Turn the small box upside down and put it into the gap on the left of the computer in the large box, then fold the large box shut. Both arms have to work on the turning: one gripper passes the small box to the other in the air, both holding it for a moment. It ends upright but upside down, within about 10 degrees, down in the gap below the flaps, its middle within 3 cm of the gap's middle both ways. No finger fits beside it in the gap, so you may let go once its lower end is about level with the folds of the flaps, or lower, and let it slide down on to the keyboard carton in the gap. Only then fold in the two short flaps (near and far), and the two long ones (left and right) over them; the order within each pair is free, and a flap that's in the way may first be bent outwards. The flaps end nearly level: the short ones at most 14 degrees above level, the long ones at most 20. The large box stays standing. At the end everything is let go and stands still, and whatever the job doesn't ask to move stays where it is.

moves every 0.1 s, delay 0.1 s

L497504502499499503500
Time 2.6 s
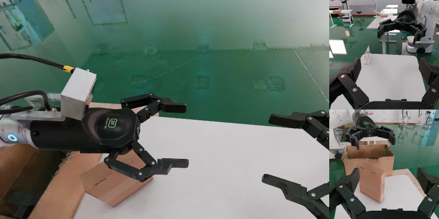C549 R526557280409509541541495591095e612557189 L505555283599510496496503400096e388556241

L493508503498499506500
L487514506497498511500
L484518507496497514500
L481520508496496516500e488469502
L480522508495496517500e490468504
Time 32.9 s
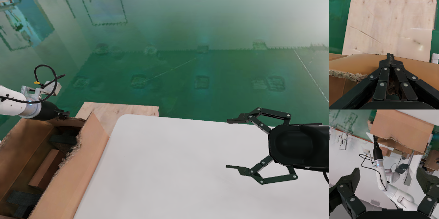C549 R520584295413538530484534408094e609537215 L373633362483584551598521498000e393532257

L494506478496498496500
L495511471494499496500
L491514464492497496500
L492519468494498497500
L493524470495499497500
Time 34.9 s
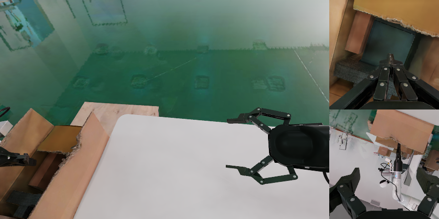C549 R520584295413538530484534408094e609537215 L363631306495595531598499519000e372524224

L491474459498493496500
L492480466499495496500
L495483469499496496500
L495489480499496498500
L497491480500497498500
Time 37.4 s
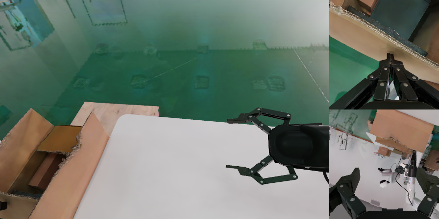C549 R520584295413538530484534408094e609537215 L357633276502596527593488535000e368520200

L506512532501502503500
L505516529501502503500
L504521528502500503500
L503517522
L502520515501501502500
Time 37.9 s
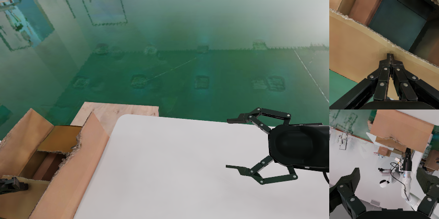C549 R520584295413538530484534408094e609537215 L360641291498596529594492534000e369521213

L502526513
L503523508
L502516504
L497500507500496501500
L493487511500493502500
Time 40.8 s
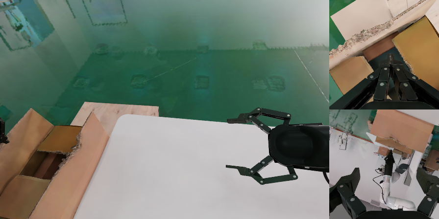C549 R520584295413538530484534408094e609537215 L341614322473593526565498576000e384519247

L464499505505500506500
L465499505505500506500
L465505505505499506500
L465510505505499506500
L474509503504500505500
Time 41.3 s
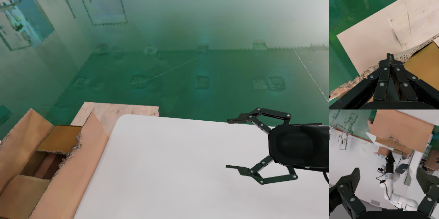C549 R520584295413538530484534408094e609537215 L323615325463587534565498576000e380523242

L483518502503500504500
L488529503503500503500
L491526501
L499523499
L508526501
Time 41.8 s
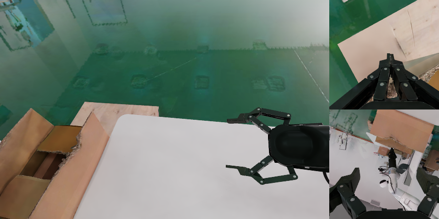C549 R520584295413538530484534408094e609537215 L315624326458583537564498576000e379527240

L524520500497501496500
L534510497494501493500
L527504499496501495500
L529504499496501495500
L533502496495500494500
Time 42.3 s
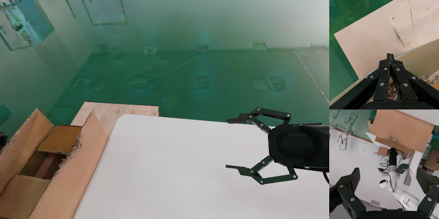C549 R520584295413538530484534408094e609537215 L325632324464587533564498577000e380528242

L539503497495501493500
L526502500497501495500
L525505500497501495500
L532509498496500495500
L538511498495500494500
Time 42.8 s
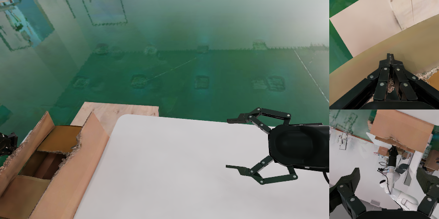C549 R520584295413538530484534408094e609537215 L337633321471592526564499576000e383527246

L535515498495501495500
L533520498496501495500
L527519498497501496500
L520522498
L517528499499500498500
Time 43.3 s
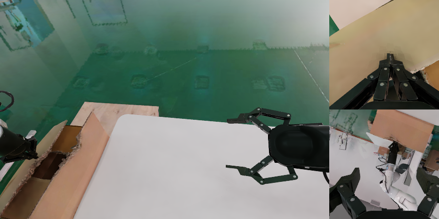C549 R520584295413538530484534408094e609537215 L353642319478596519564500577000e387530251

L513525499
L508517501
L511499505501504500500
L517485508501507500500
L522472511501511501500
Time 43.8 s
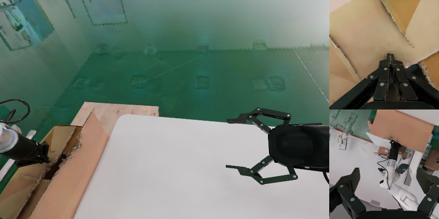C549 R520584295413538530484534408094e609537215 L360649319481596519567499574000e388533251

L526465512501513501500
L530460515502515500500
L530458515502516500500e496490496
L533459515502516501500e500491500
L536461514502515501500
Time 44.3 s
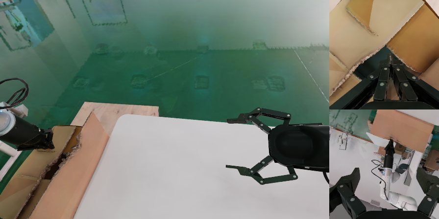C549 R520584295413538530484534408094e609537215 L373632325485596525583499556000e385526249

L541465511501513500500
L545468509500512499500
L544478505499509499500
L540487502499505499500
L536491499499504500500
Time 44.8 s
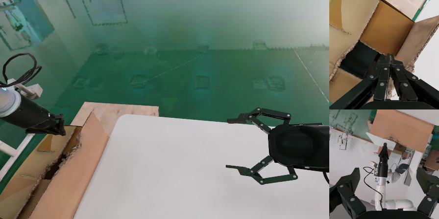C549 R520584295413538530484534408094e609537215 L395616329491596528593498537000e388521253

L536498498498503500500
L537505496498502499500e513491512
L529519496498502499500e509496508
L520528499
L512523498498501500500
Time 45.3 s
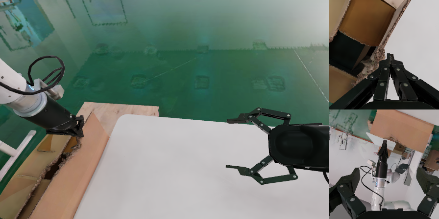C549 R520584295413538530484534408094e609537215 L410618327492596526594498534000e393518257

L504523500
L500528502
L486523502501500501500
L475513505502499501500
L466506506503499500500
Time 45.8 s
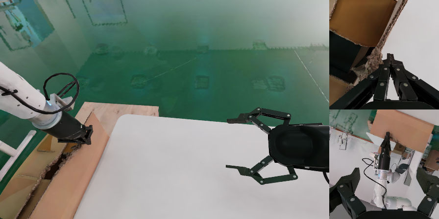C549 R520584295413538530484534408094e609537215 L409631327492597525594499533000e393524257

L463504506503500500500
L465502505503499501500
L468506505
L466509506502499500500
L467510505
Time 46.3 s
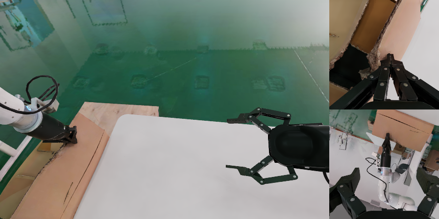C549 R520584295413538530484534408094e609537215 L393634330491595529595499533000e388526252

L470515504
L472519505
L478517503
L486520503
L488526504
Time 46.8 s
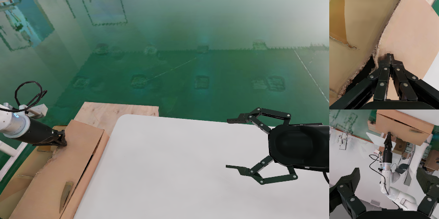C549 R520584295413538530484534408094e609537215 L378642332491595530594498534000e387530251

L492524503
L498518502
L505497502
L509478501
L510460501501501500533
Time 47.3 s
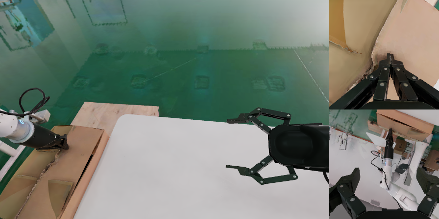C549 R520584295413538530484534408094e609537215 L376648333491595530594498534000e389533253

L510452498501500501533
L510449499501500501540
L510450499500501501540
L509460500500500500540
L508469501500500500540
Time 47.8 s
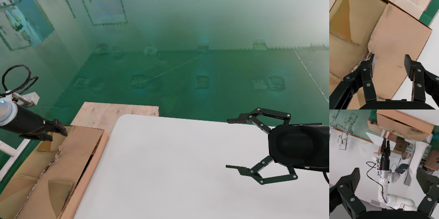C549 R520584295413538530484534408094e609537215 L382624332491595530594498534059e386523250

L505484501500500500528
L503494502501501500515
L501499500500501500505
hold
hold
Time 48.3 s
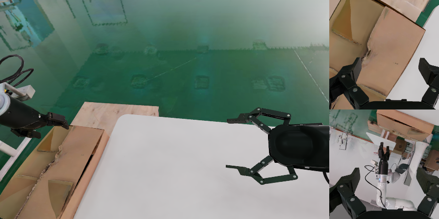C549 R520584295413538530484534408094e609537215 L383619332491595530594499533095e386520250

L502499502
L502499501
hold
hold
hold
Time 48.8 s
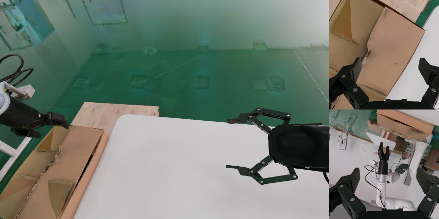C549 R520584295413538530484534408094e609537215 L383618332491595530594498534095e386520250

hold
hold
hold
hold
hold
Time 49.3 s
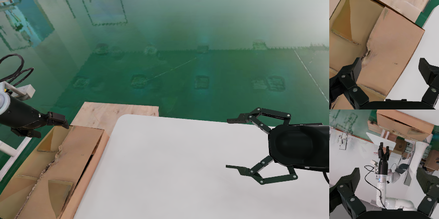C549 R520584295413538530484534408094e609537215 L383618332491595530594498534095e386520250

hold
hold
hold
hold
hold
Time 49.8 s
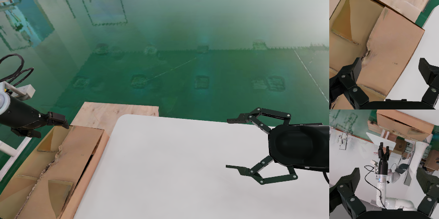C549 R520584295413538530484534408094e609537215 L383618332491595530594498533095e386520250

done
